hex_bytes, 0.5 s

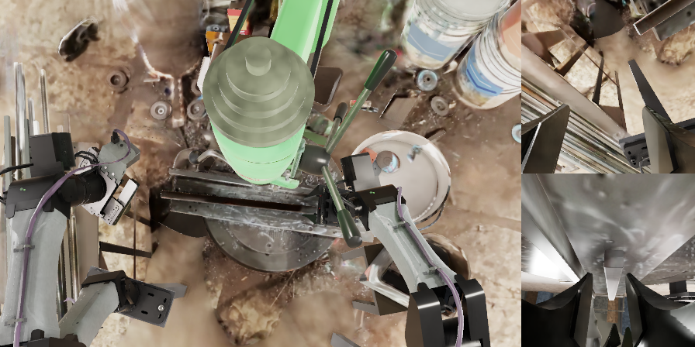R 116 926 170, -35 93 10, -12 6 -99, 34. L -314 832 177, 26 91 32, 78 0 -63, 75. Camera 965, 0 96 26, 100 0 0

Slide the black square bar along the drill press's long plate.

8007F68008027FD7F7FFF800800800800800800205
